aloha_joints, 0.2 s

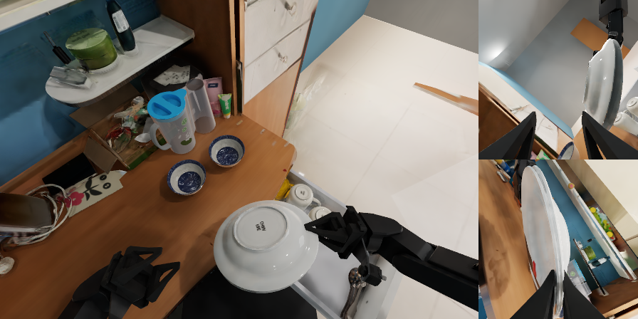R joints -4 48 60 -91 30 -21 -56, 319 -114 179, 4 99 14, 45 -15 88, 7. L joints -33 -38 -21 97 -28 21 68, 254 171 208, 37 -86 35, -40 -49 -77, 49. Torso joints 0. Base. Camera 218 26 646, 50 2 -86, 1 -100 -2
[-0.581, -0.657, -0.370, 1.691, -0.482, 0.374, 1.183, 0.49, -0.065, 0.839, 1.044, -1.594, 0.525, -0.374, -0.974, 0.07, 0.000, 0.000, 0.000, 0.000]

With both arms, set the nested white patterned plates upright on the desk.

[-0.581, -0.655, -0.370, 1.686, -0.482, 0.374, 1.183, 0.50, -0.065, 0.816, 1.050, -1.611, 0.487, -0.361, -0.980, 0.00, 0.000, 0.000, 0.000, -0.001]
